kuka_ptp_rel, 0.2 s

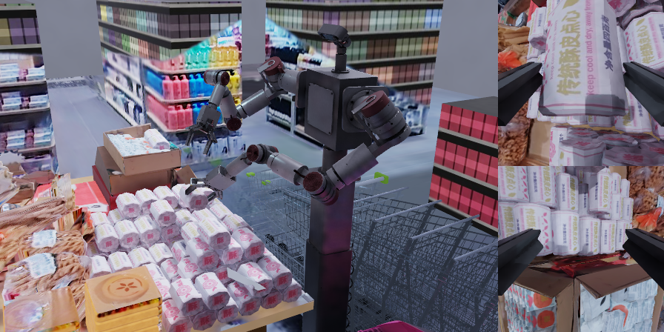R joints 144 -65 -83 -104 41 122 -71, 474 -274 362, 48 31 -82, 84 10 53, 82. L joints 38 96 -37 -65 -22 51 23, 537 -34 253, 48 -59 -65, -83 -9 -54, 79. Camera 938 1675 1020, -32 -88 -34, -94 34 0

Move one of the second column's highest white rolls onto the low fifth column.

R: PTP_REL {A1 0.18, A2 1.64, A3 -0.19, A4 -1.02, A5 2.54, A6 0.69, A7 1.81}
R: GRIP(82.6)
L: PTP_REL {A1 -1.63, A2 5.61, A3 2.39, A4 13.34, A5 0.96, A6 -8.76, A7 -0.94}
L: GRIP(38.1)
